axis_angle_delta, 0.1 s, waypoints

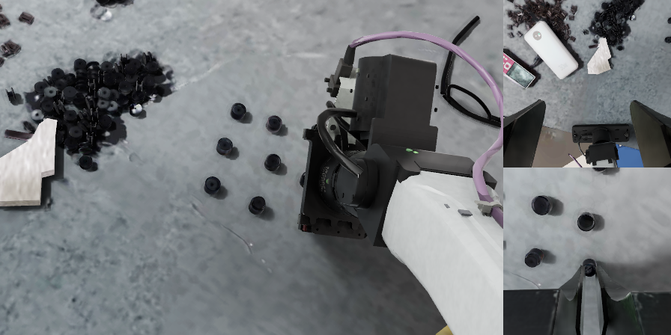R 309 -112 28, 42 9 -90, 21 -98 0, 11. L 282 221 304, 47 -1 -88, -3 -100 0, 87. Camera -1 19 677, 46 -7 -89, 25 -94 21

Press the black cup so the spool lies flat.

right position: 0.0 0.0 0.1; rotation: -0.61 0.72 0.34 0.5; gripper: 2.8
left position: 0.0 0.0 0.0
